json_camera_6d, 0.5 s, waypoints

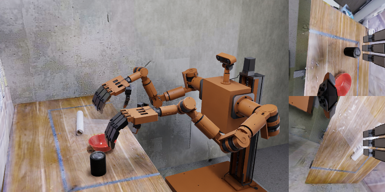R -188 62 2121, 13 73 67, 97 6 -24, 114, tips -128 -30 147, -226 -162 111, -204 -195 108, -175 -220 96. L -71 201 1582, 4 87 50, -36 47 -80, 121, tips -132 38 143, -217 178 106, -191 209 105, -162 233 93. Base. Camera 899, 0 -94 -34
{"right": {"position": [-0.188, 0.062, 2.121], "rotation": [0.217, -0.683, 0.698, 0.968, 0.058, -0.244], "gripper": 0.114, "thumb": [-0.128, -0.030, 0.147], "index": [-0.226, -0.162, 0.111], "middle": [-0.204, -0.195, 0.108], "ring": [-0.175, -0.220, 0.096]}, "left": {"position": [-0.071, 0.201, 1.582], "rotation": [0.931, 0.152, -0.332, -0.363, 0.474, -0.802], "gripper": 0.121, "thumb": [-0.132, 0.038, 0.143], "index": [-0.217, 0.178, 0.106], "middle": [-0.191, 0.209, 0.105], "ring": [-0.162, 0.233, 0.093]}, "base": [0.000, 0.000, 0.000]}

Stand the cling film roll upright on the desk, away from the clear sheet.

{"right": {"position": [-0.188, 0.062, 2.121], "rotation": [0.217, -0.683, 0.698, 0.968, 0.058, -0.244], "gripper": 0.114, "thumb": [-0.129, -0.030, 0.147], "index": [-0.225, -0.162, 0.112], "middle": [-0.204, -0.195, 0.108], "ring": [-0.175, -0.220, 0.096]}, "left": {"position": [-0.071, 0.201, 1.582], "rotation": [0.931, 0.153, -0.332, -0.364, 0.473, -0.802], "gripper": 0.121, "thumb": [-0.132, 0.038, 0.143], "index": [-0.217, 0.178, 0.106], "middle": [-0.190, 0.208, 0.106], "ring": [-0.161, 0.233, 0.093]}, "base": [0.025, 0.002, 0.004]}
